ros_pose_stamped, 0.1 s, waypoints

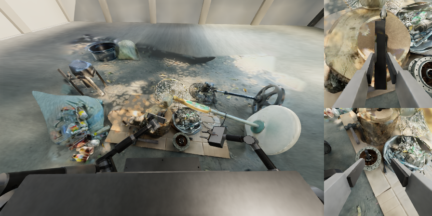R 443 -338 347, 41 57 -71, 81 -58 0, 45. L 626 19 321, 53 -20 -82, -39 -92 -3, 19. Base. Camera 148 0 1085, 62 0 -79, -1 -100 -1
right_pose: {position: {x: 0.4430, y: -0.3383, z: 0.3470}, orientation: {x: -0.823, y: -0.421, z: -0.340, w: 0.174}}
right_gripper: {position: 0.0451}
left_pose: {position: {x: 0.6257, y: 0.0192, z: 0.3215}, orientation: {x: 0.935, y: -0.195, z: 0.294, w: 0.044}}
left_gripper: {position: 0.0187}
base: {forward: 0.0000, left: 0.0000, turn_left: 0.000}

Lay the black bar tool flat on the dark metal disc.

right_pose: {position: {x: 0.4432, y: -0.3379, z: 0.3473}, orientation: {x: -0.823, y: -0.421, z: -0.341, w: 0.174}}
right_gripper: {position: 0.0454}
left_pose: {position: {x: 0.6497, y: -0.0496, z: 0.3065}, orientation: {x: 0.926, y: -0.239, z: 0.286, w: 0.057}}
left_gripper: {position: 0.0000}
